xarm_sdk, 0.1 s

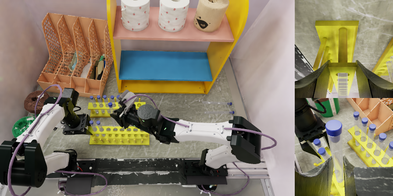R 174 107 225, 50 85 -16, 84 -52 -13, 13. L 162 234 78, -1 -13 -99, 100 -2 0, 37. Camera -187 2 942, 52 -4 -85, -2 -100 4
right.set_servo_cartesian([174.2, 106.8, 225.5, -140.3, -78.0, 19.1])
right.set_gripper_position(125)
left.set_servo_cartesian([161.9, 233.8, 77.9, -179.8, 7.3, 89.1])
left.set_gripper_position(346)

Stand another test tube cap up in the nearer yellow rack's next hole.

right.set_servo_cartesian([158.2, 142.7, 238.6, 45.9, -89.6, -160.8])
right.set_gripper_position(0)
left.set_servo_cartesian([161.9, 233.9, 78.0, -179.8, 7.3, 89.0])
left.set_gripper_position(166)
